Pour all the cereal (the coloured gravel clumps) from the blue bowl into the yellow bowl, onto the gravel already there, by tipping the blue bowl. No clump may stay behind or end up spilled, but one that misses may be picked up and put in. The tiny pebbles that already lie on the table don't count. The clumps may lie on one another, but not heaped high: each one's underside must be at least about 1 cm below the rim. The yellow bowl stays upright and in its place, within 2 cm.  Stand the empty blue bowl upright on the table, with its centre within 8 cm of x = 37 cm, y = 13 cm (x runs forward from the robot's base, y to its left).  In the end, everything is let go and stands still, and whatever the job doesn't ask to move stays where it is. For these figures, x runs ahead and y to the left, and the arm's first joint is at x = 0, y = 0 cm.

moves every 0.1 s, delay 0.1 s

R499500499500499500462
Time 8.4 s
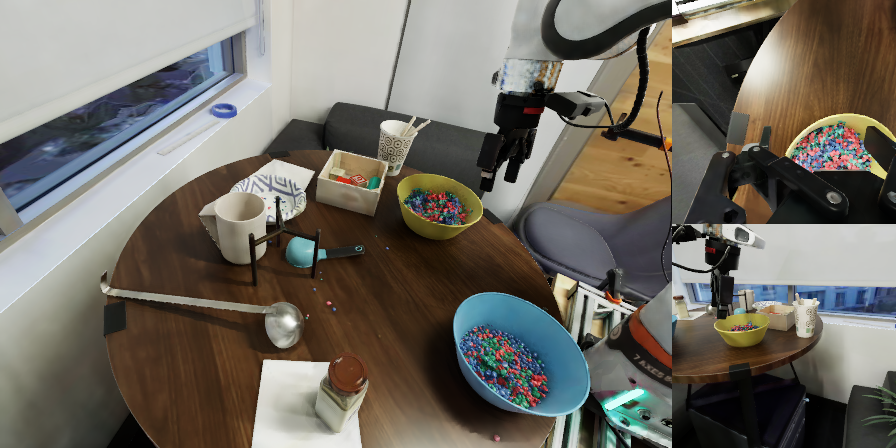C540 R588587383507596474421489439088e660481317

R499500497500498501462
R495501489498493502466
R492501481497488504477
R486502467495480507487
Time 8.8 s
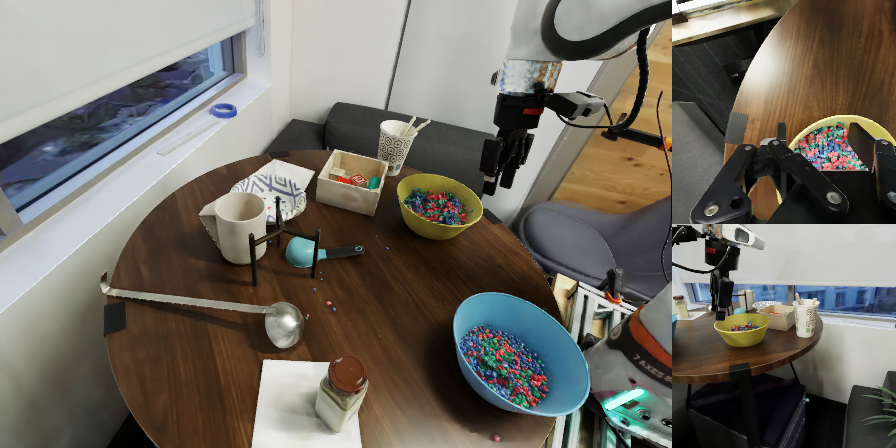C540 R588588382508596474423489437059e660481317

R481501455493474509500
R478500446492470511500
R477499442492467512500
R478498440492466513500
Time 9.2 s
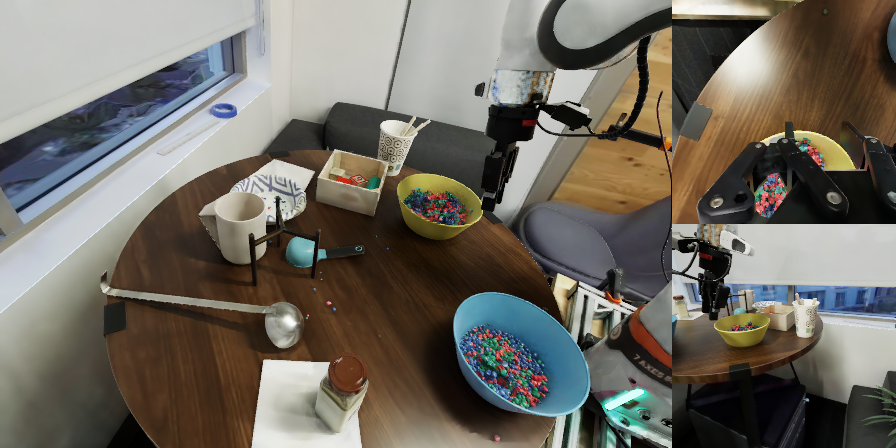C540 R582589371508595470443480420051e661481318

R479498439491465514500
R479499440491465514500
R479499440491465514500
R479499443491466513500
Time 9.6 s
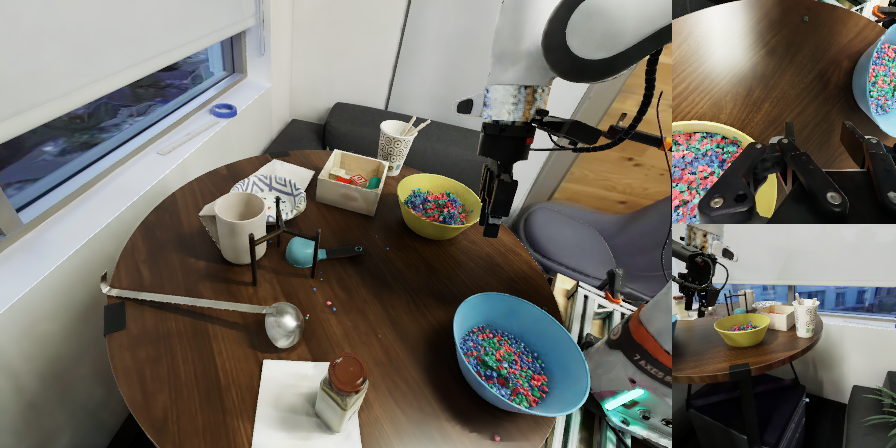C540 R575590354510593465477467408051e664481319

R479499445492467513500
R482500454493472512500
R484501462494477510500
R487501475495485508500
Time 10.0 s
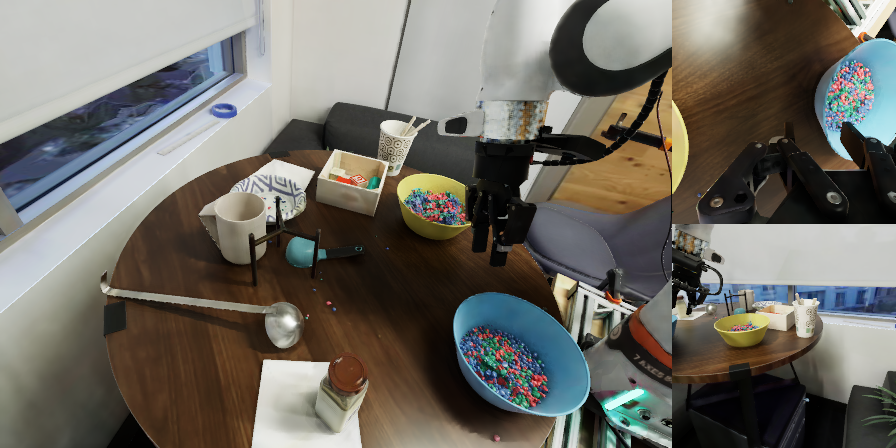C540 R570590338512591461511460409051e664481321

R490502485497491506500
R492502492498495504500
R493501496499497503500
R494501497499499503500
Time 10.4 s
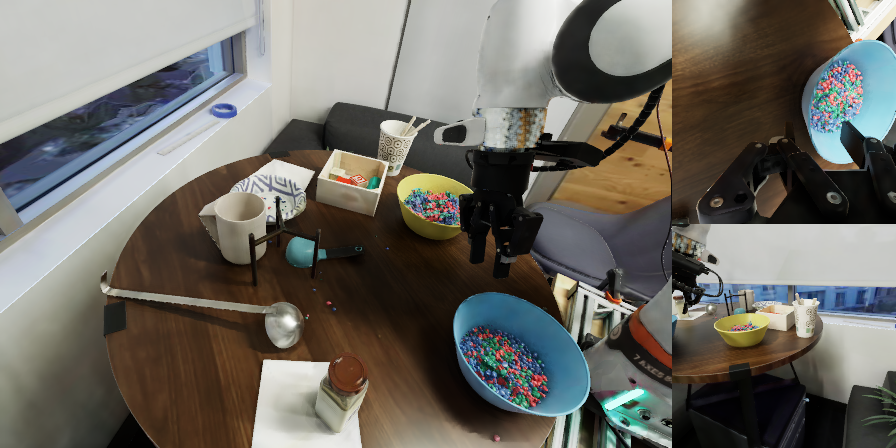C540 R569590334513591460522458412051e663481322

R494500497
R494500497
R494500497
R494500497
R494500497
R495500497
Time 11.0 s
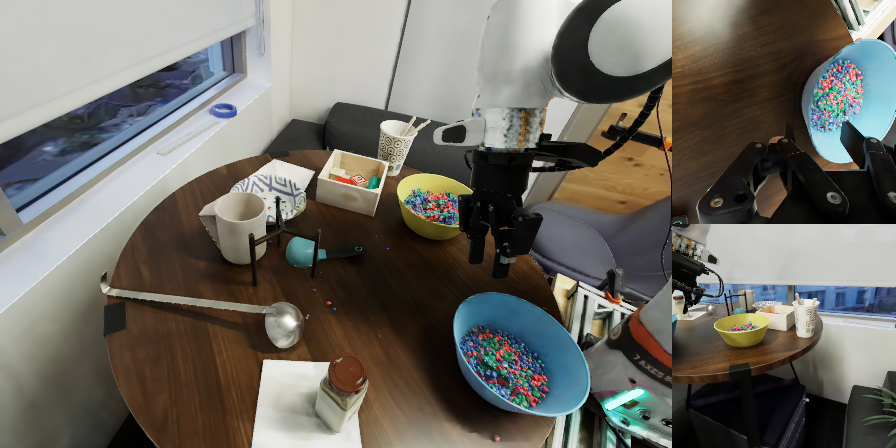C540 R568590334513591460523458412051e663481322

R497501498
R499501499
hold
hold
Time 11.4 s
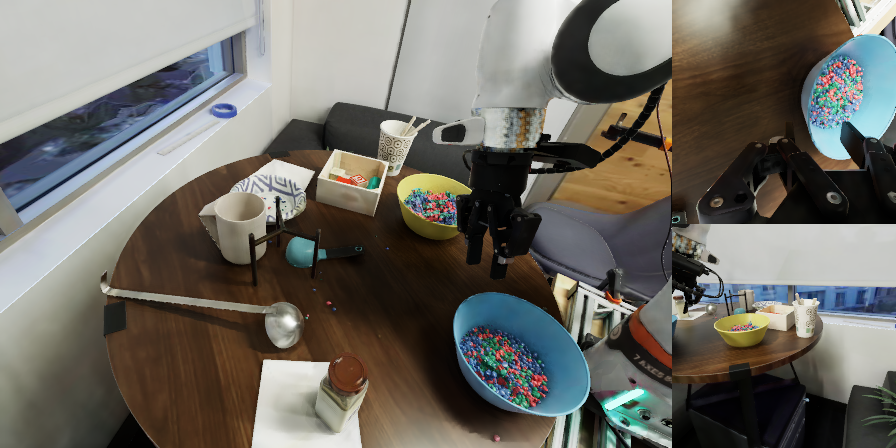C540 R567590333511591459523458412051e663481322

R500503498
R501506497
R503517493
R505526489
R507533486
R507535485
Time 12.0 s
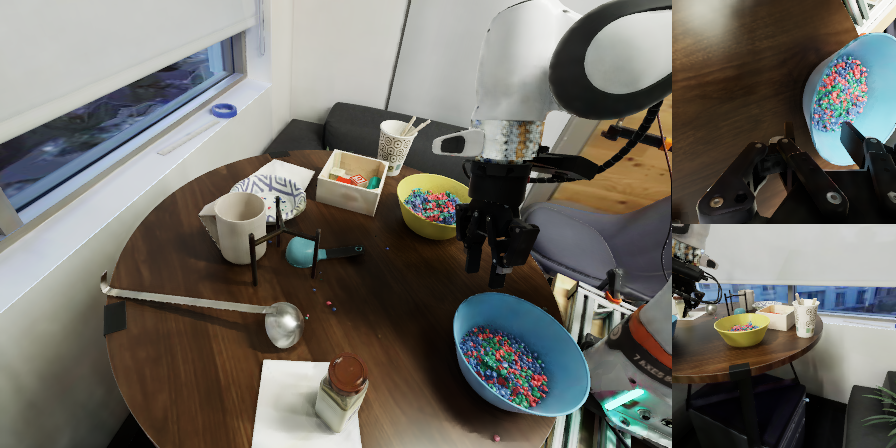C540 R568595332511591459523458412051e663481322

R506532486
R505529487
R503519491
R501512495
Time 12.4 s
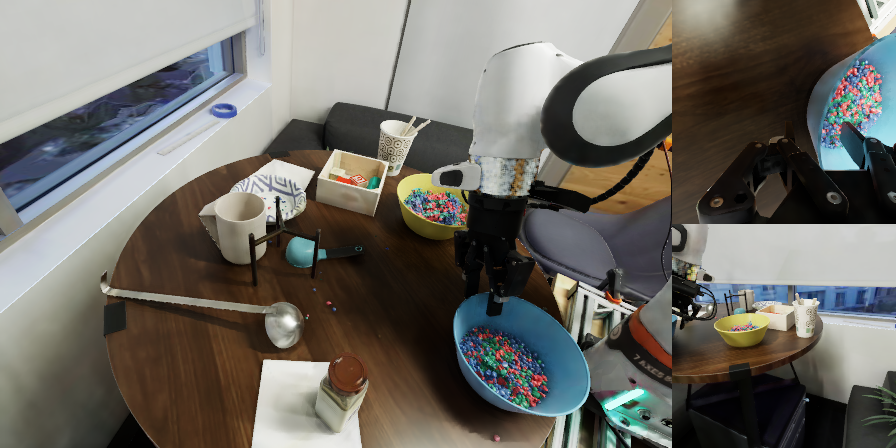C540 R570605328511591459523458412051e660480323

R500505497500500500460
R499503498500500500460
R499501498500499500460
R499501498500499500464
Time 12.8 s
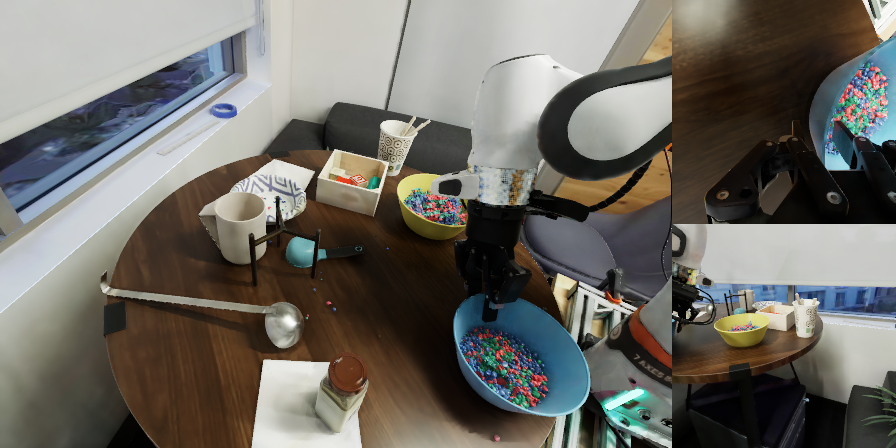C540 R570607327512591459523458412031e659480323

R499501498500500500474
R499500499500500500484
R499500499500500500495
hold
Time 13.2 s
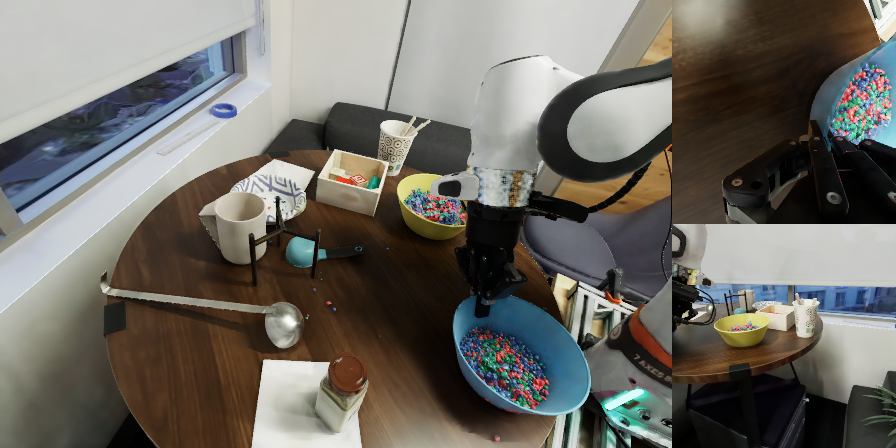C540 R570607327512591460523458412004e658480323

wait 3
R500498500
R500496502
R502487510500503500496
R504477518500505500496
R508459533500509501496
R513444544501511500496
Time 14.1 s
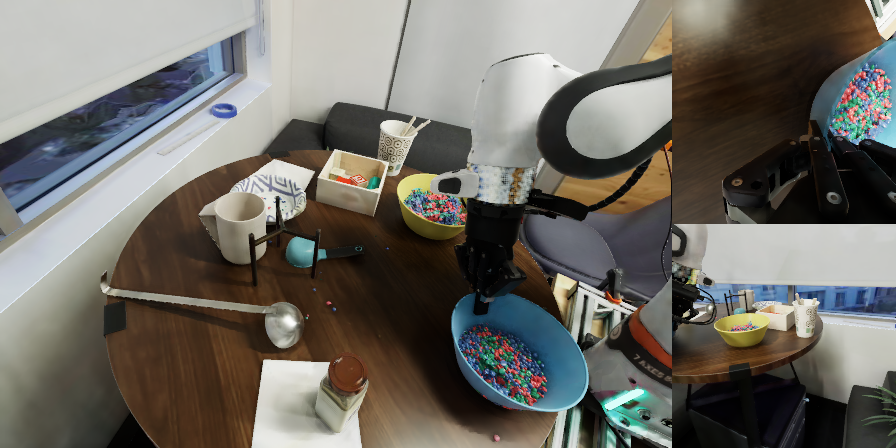C540 R569606328510591459522458412004e660480323

R518433555502514500496
R522429560504515499496
R524435567506517498496
R526443572509518498496
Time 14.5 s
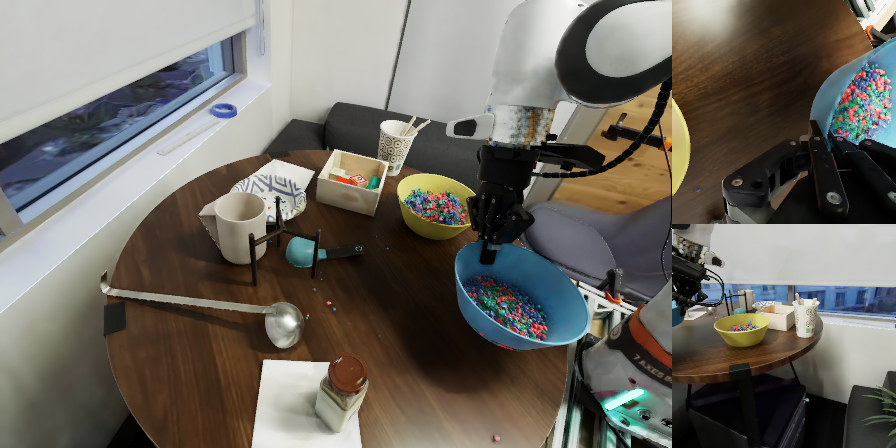C540 R571590343503591459512459410004e668482320

R527456580511520497496
R528465585513520496496
R529471588514521494496
R528473589514521494496
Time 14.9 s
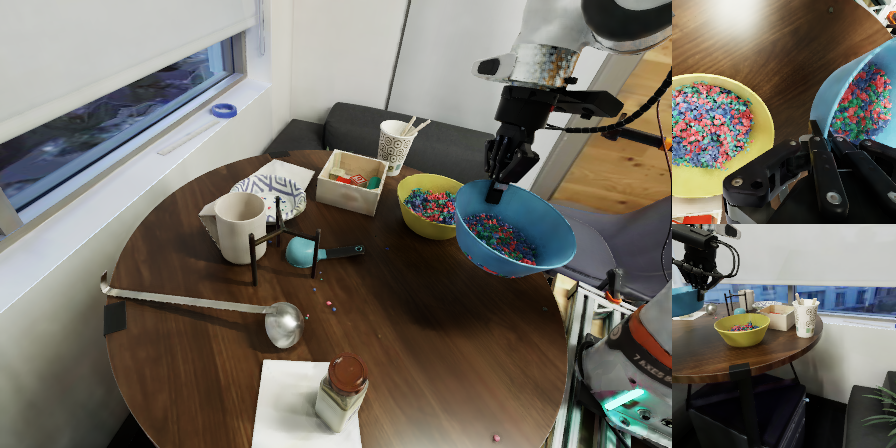C540 R576578366495595470496469405004e672484316

R526475589515522493496
R523477590515522492496
R521479589515523491496
R519480589515523491496
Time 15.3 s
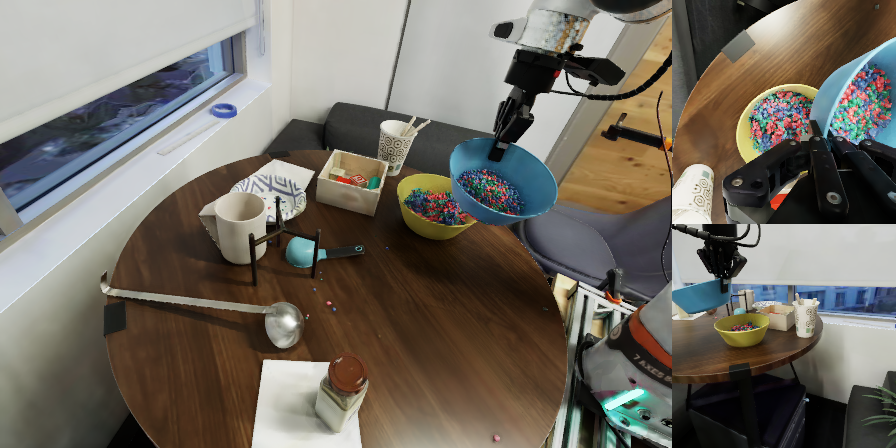C540 R582572390493599484476483404004e669483315

R518481586515522491496
R517481584514522490496
R515483572512519490496
R514485562510517491496
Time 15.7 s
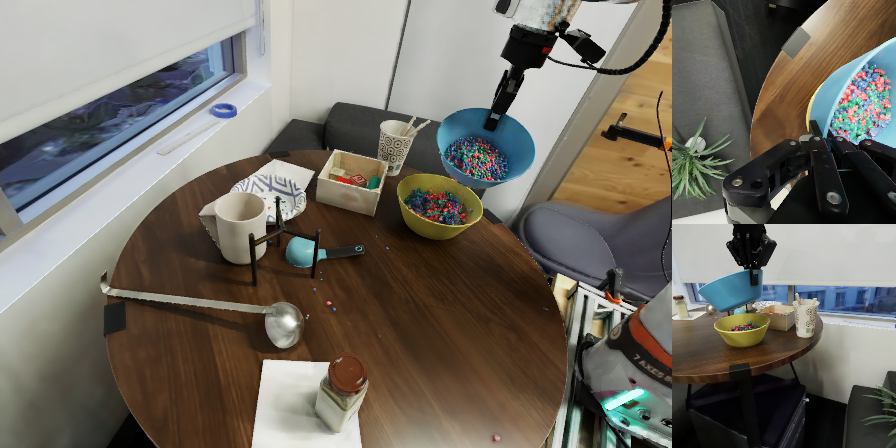C540 R585567412497600499457498410004e661481318

R511488545508512493496
R510491532506509494496
R510492522504506495496
R510493516503505496496
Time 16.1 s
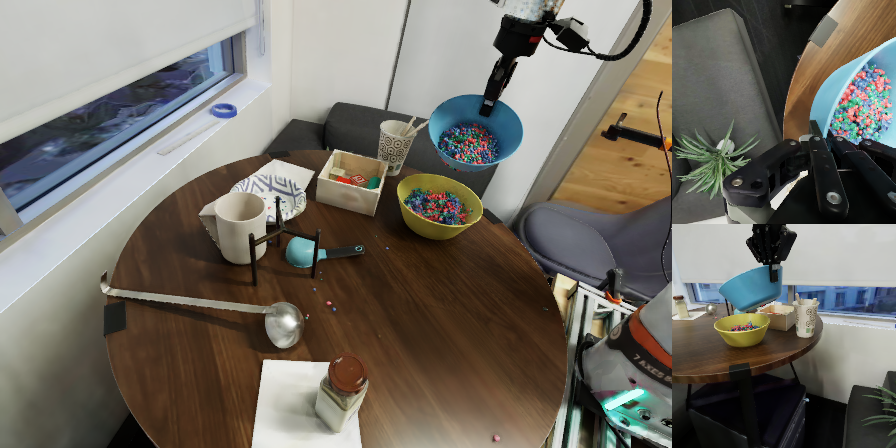C540 R586566422501600504449504414004e656480323

R511493513503504496496
R511493512503504496496
R511493512503504496496
R511493511503504496496
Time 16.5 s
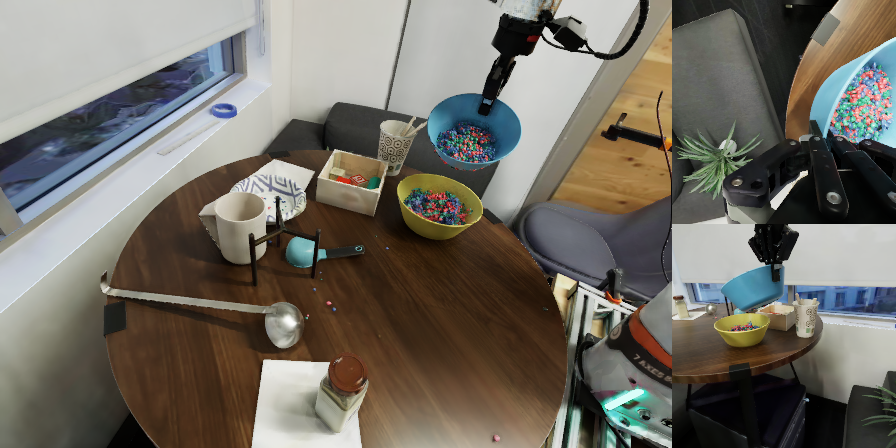C540 R586565423502600504448505415004e655480323

R511493511503504496496
R511493511503503496496
R511493511503503496496
R511493511503503497496
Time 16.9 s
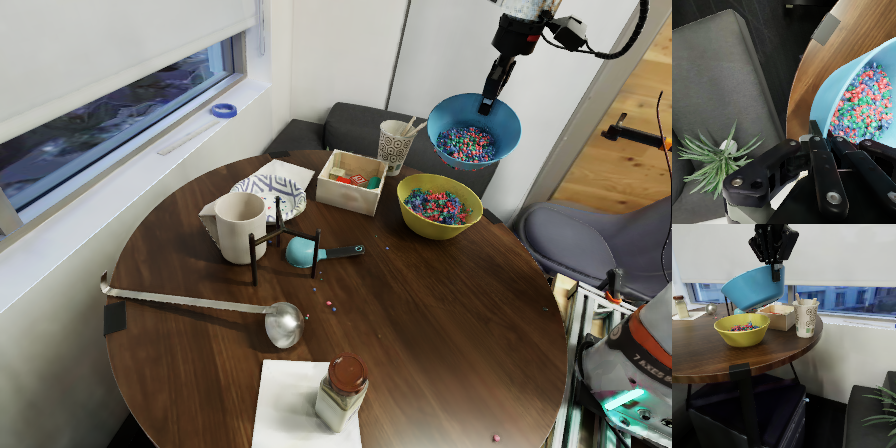C540 R586565423502600505448505415004e655480323

R511493511503503497496
R511493511503503497496
R511493511503503497496
R511493511503503497496
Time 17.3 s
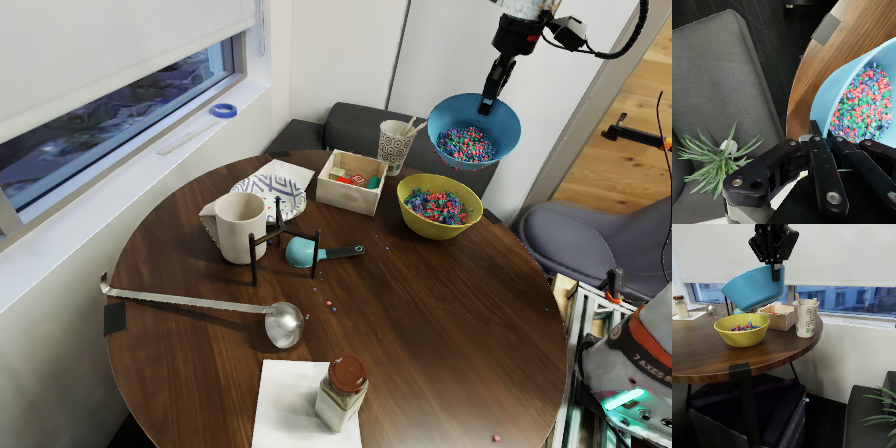C540 R586565423502600505448505415004e655480323

R509494509502503497496
R506496505501502498496
R503498502
R502500500
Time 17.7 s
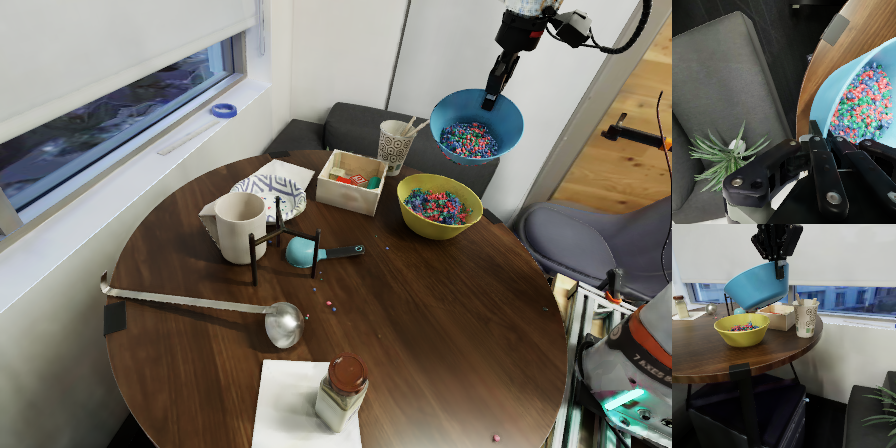C540 R588564426503600507446508416004e655480323

R502500499
R502500499
R502500499
R502500499
R502500499
R502500499
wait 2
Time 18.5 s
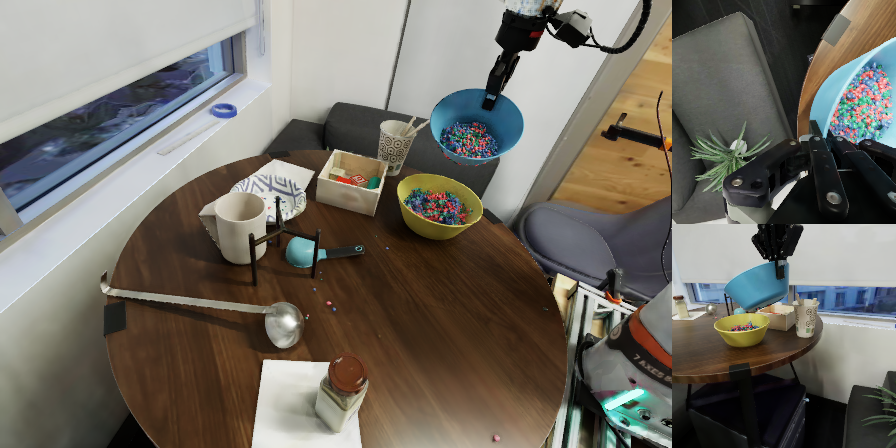C540 R588564426504600507446508416004e655480323

hold
hold
hold
hold
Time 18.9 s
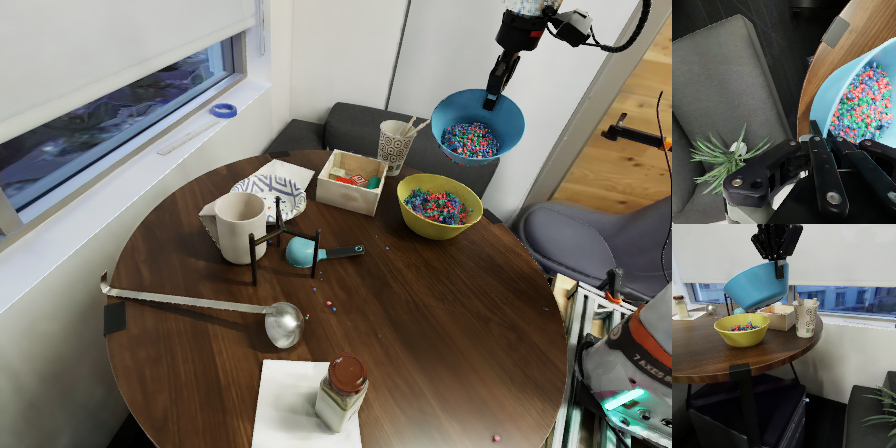C540 R588564426505600507446508416004e655480323

hold
R500500500501500499496
R500499500
R498497498506500496496
R497494496510500494496
R494490491516500490496
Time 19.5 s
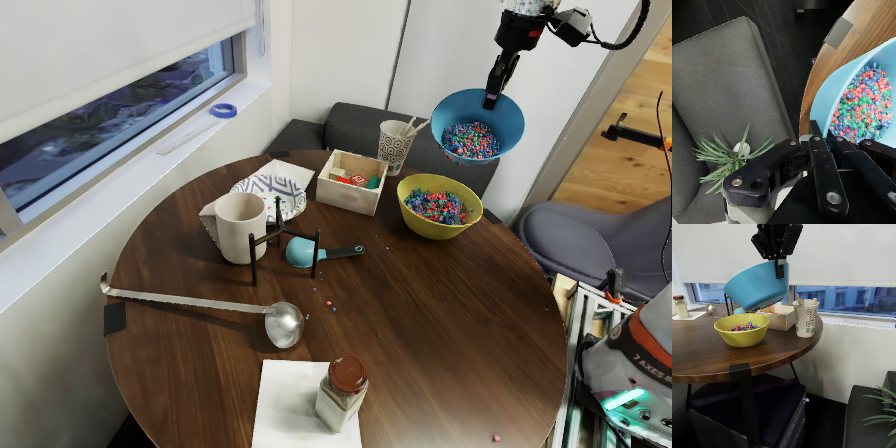C540 R588563426508599510446512417004e654480323

R492488485521500488496
R491488478525499486496
R491489473528499485496
R492491470529499484496
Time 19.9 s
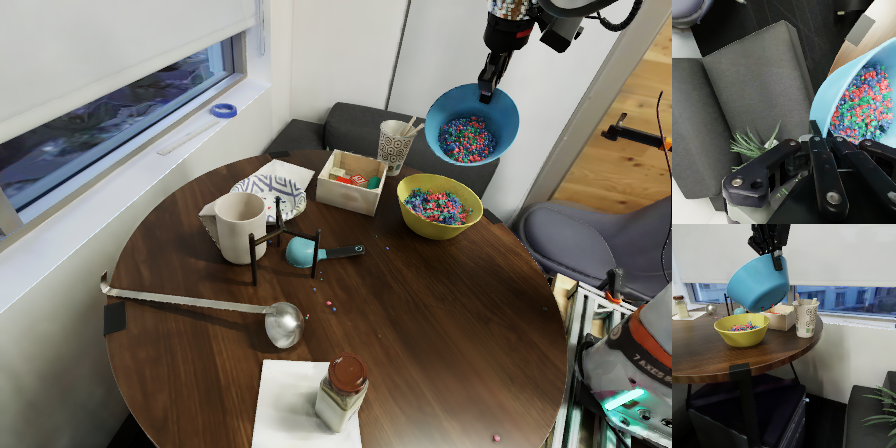C540 R584559424523593530450538422004e653480319

R493493468529499484496
R493495468528499484496
R492497468528499484496
R492498470525499485496
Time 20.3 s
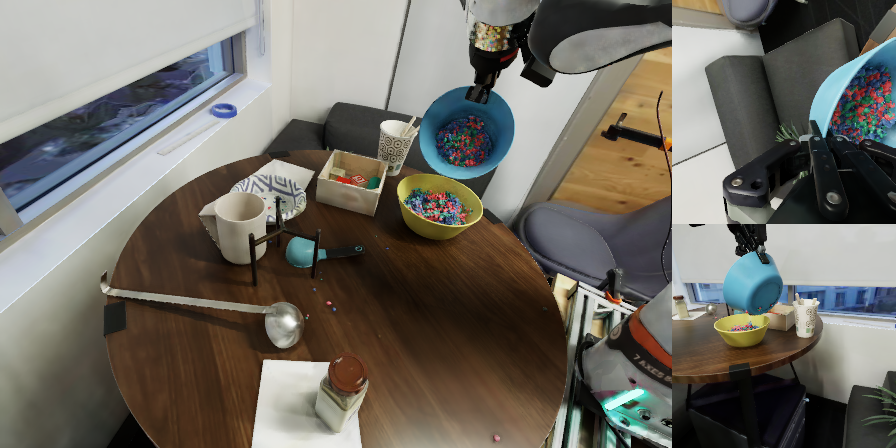C540 R579556415538574556460567438004e652480314

R491499473524499485496
R491500477521499486496
R491501480518499487496
R490503481516499488496
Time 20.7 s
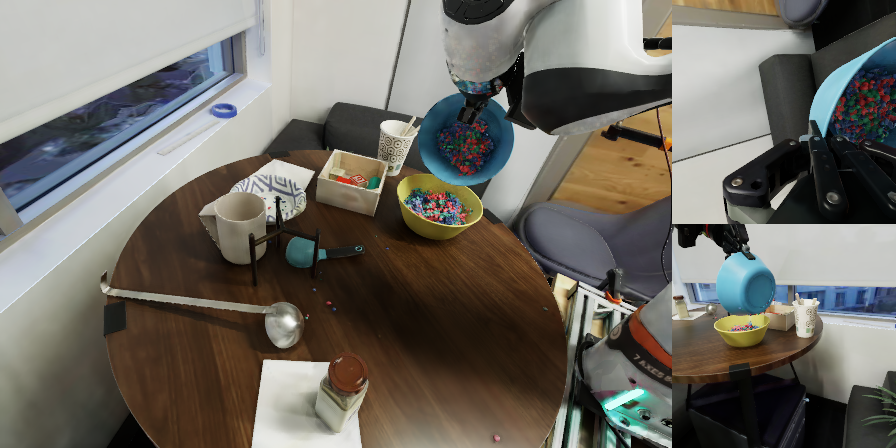C540 R575554406547551572471586458004e648480312

R490503481516499488496
R488504481515500488496
R487505481515500489496
R487507484512500490496
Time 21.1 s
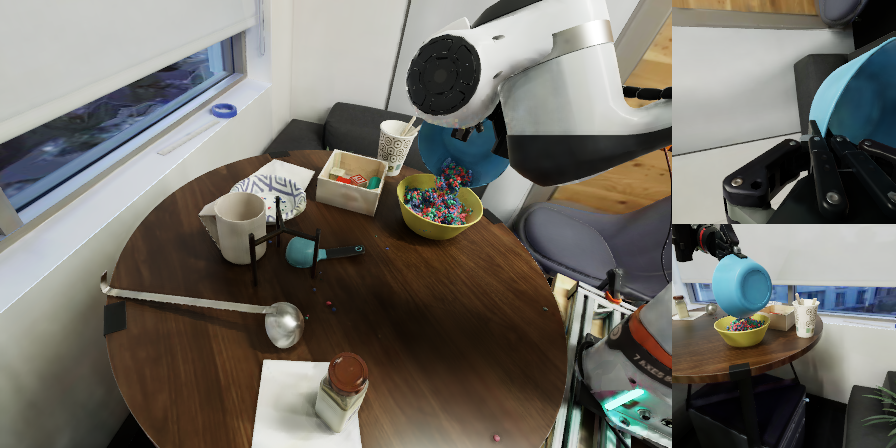C540 R572553400552531580482595475004e641480314

R489508487509500492496
R493508492505500494496
R496507496502500495496
R498506498500500496496
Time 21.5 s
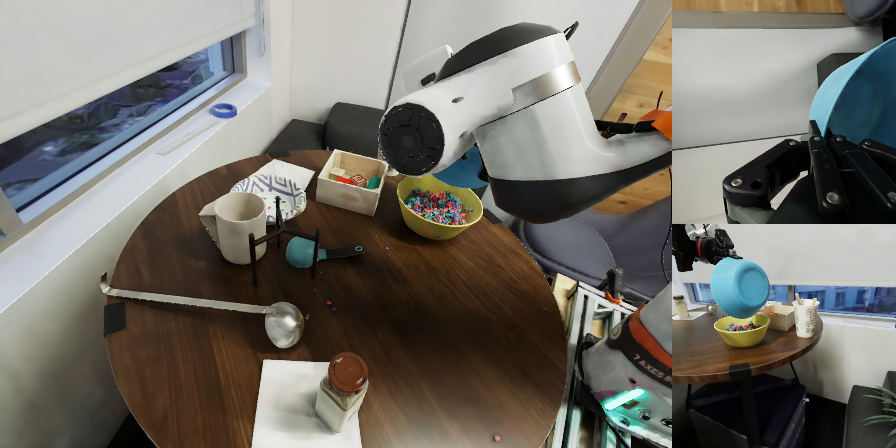C540 R569554396554519582488598486004e634481319

R500505499
R501505498
R502505498
R502505498
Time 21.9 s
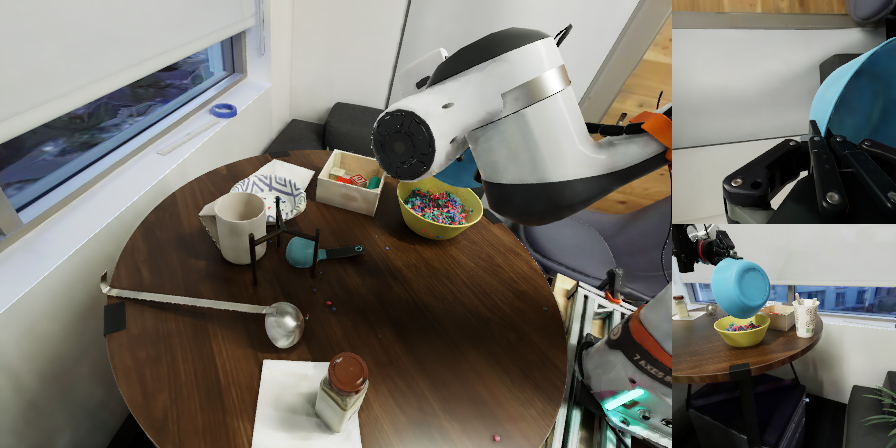C540 R568554396554518582489598486004e632481320

R502505498
R502505498
R502505498
R502505498
R502504499
R503503500
R503502501
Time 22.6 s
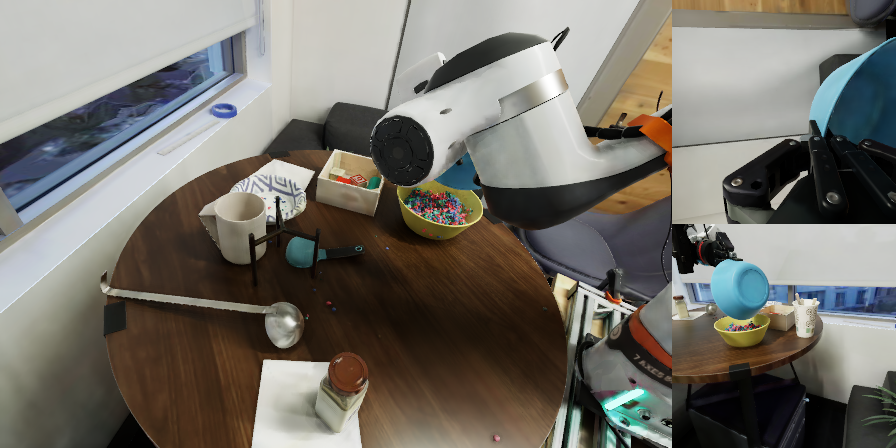C540 R568555395554517582490598486004e631481321

R503501501
R503500501
R503500501
R504499502499500500496
R505499503498500501496
R508496509492499505496
R511493514487499508496
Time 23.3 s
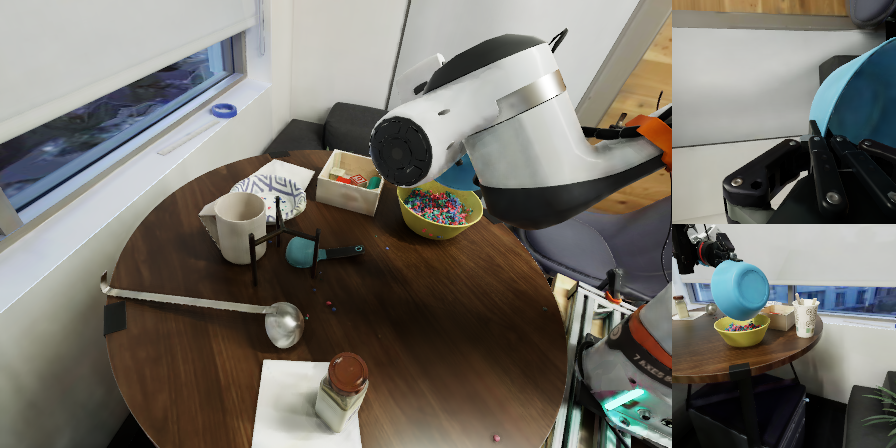C540 R568555396554518582490598485004e632481321

R518491522478499514496
R525488527471499519496
R528490528466498523496
R528493526464496525496
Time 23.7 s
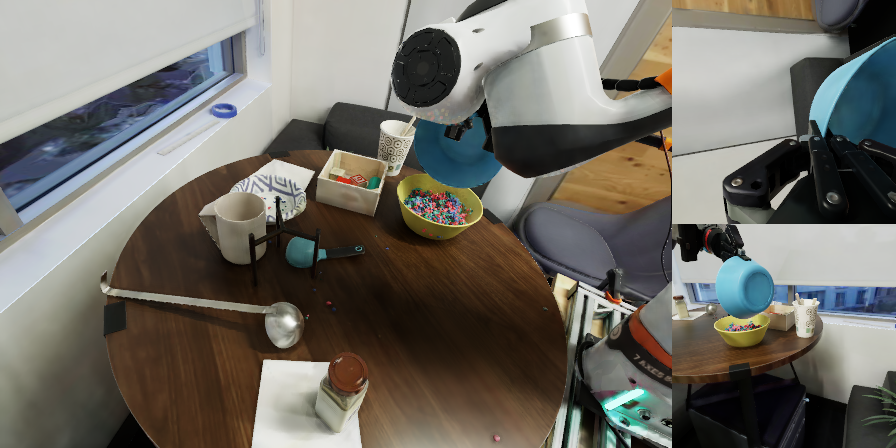C540 R572554404552540575479592466004e641480317

R520500515464491525496
R512507504465487524496
R498513488466482522496
R487516476467478521496
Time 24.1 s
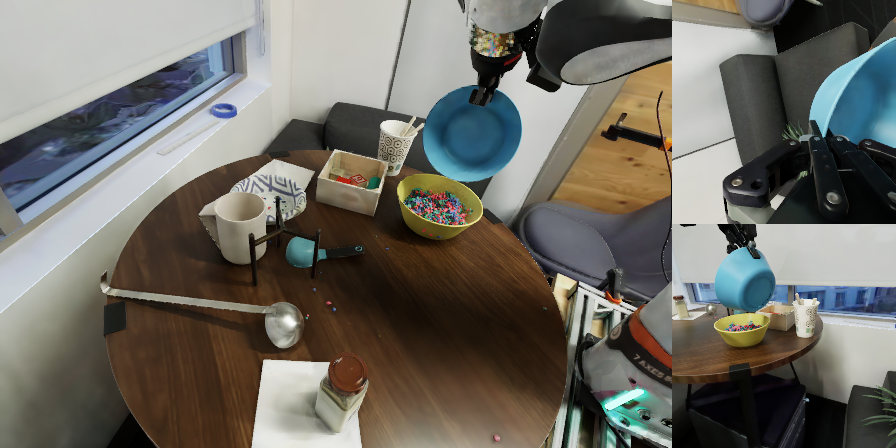C540 R579554411537575555464566434004e655481312

R474519465467475519496
R467520460467473517496
R461522456467473514496
R457524455467474513496
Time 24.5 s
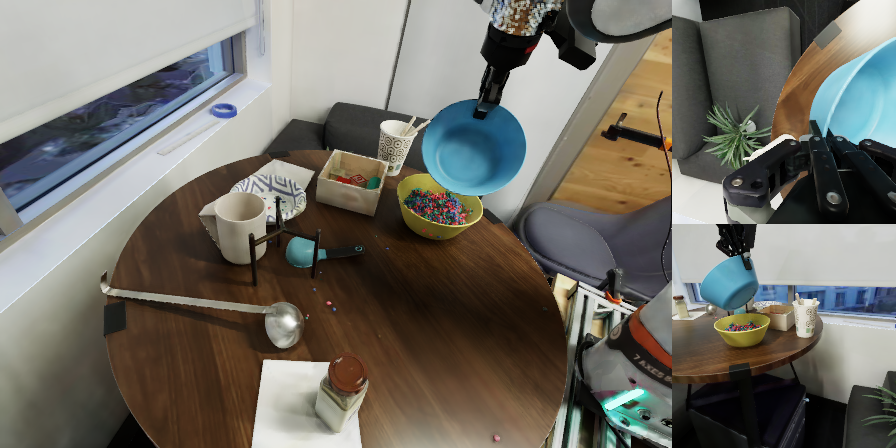C540 R574560401514594530475533409004e663481314

R453528452468475510496
R449530452469476507496
R447532450471477504496
R447533447472478501496
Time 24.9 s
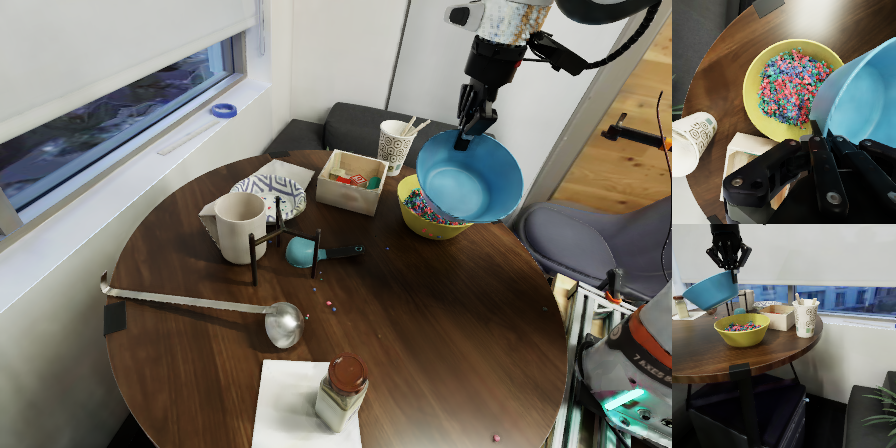C540 R563570385503600500499500400004e660481321

R449534444473479499496
R450535443473479498496
R456540449477482497496
R460545456480485497496
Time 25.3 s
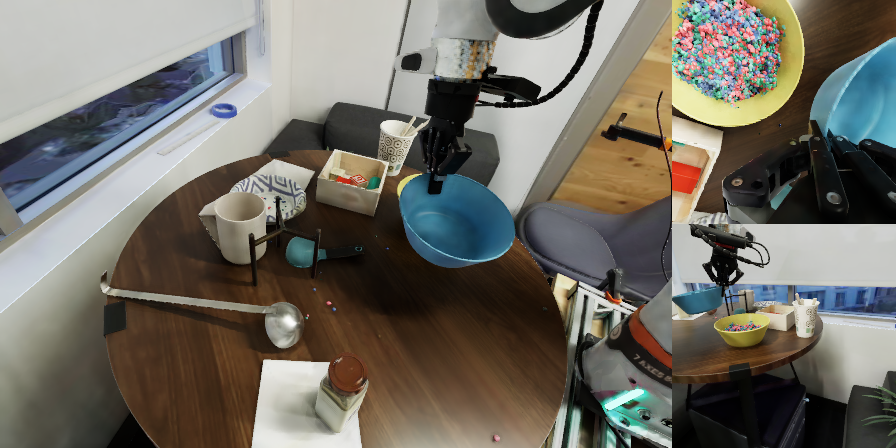C540 R551583366509596474521473406004e646480328

R470550471485490498496
R477552482489494500496
R482544493494498501496
R484536500497501503496
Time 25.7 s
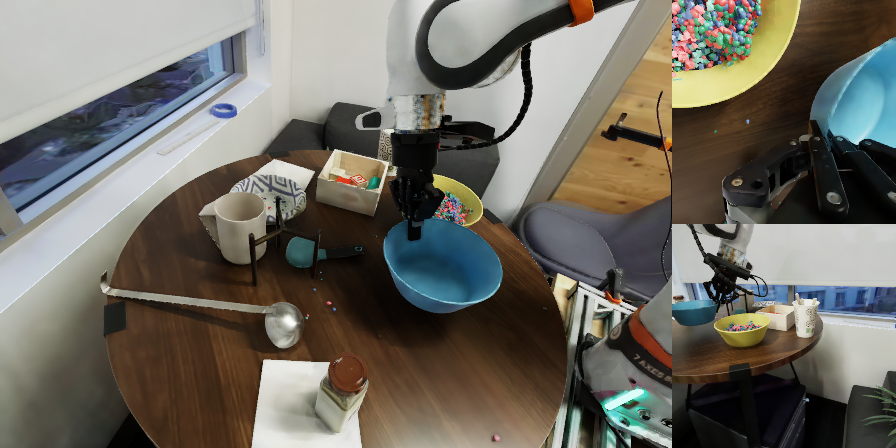C540 R546599355518591462530458414004e630482333

R485523502499502504496
R485513502499502505496
R486505501499502505496
R487503501499503505496
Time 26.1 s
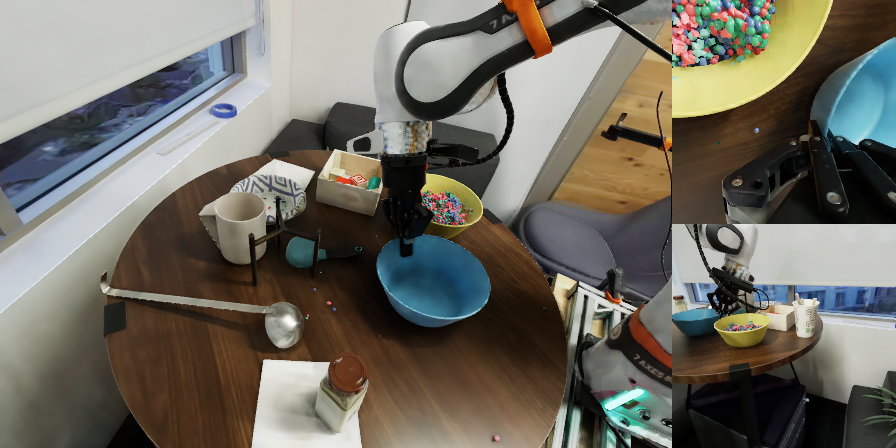C540 R545607355520590461531457415004e623484334

R488503501499503505496
R488503501500503505496
R488503502500503505496
R488503502500503505496
R488503502500503505496
R488503502500503505496
R489503502500503504496
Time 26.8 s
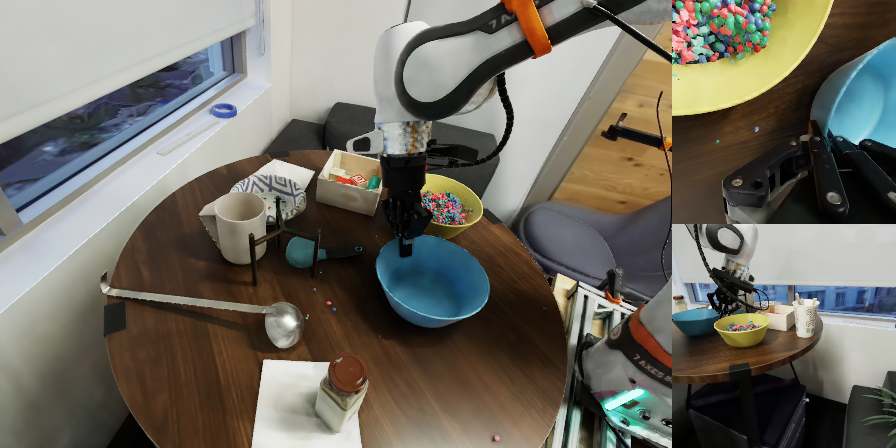C540 R544607355519590461531457416004e623484334

R492502501500502503496
R495502501
R496502501
R496502501
R496502501
R496502501
R497502501
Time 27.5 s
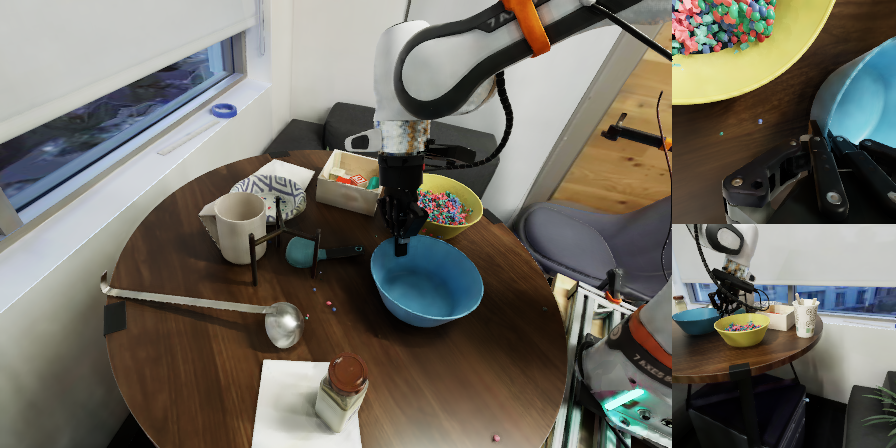C540 R542607355516590461531457415004e623484334

R498502500
R499502500
R499502500
R499502501500500501540
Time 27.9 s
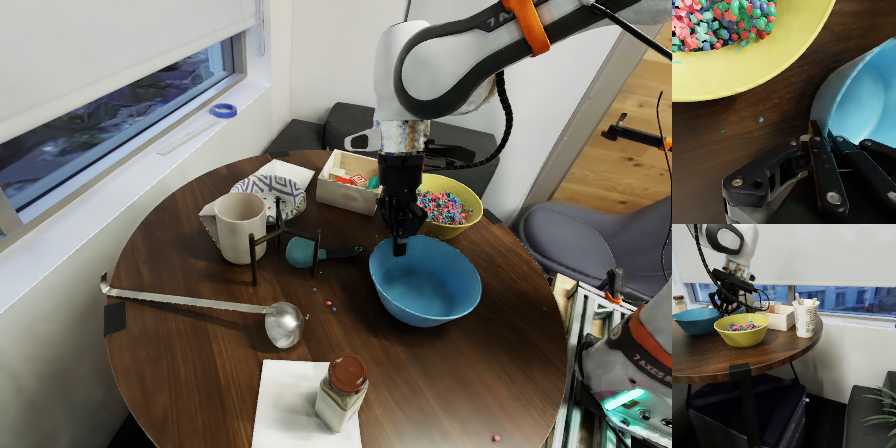C540 R542607355516591460531458415004e623484334

R499501501500500501540
R500500501500500500540
R501498500499500500536
R500489503499500500527
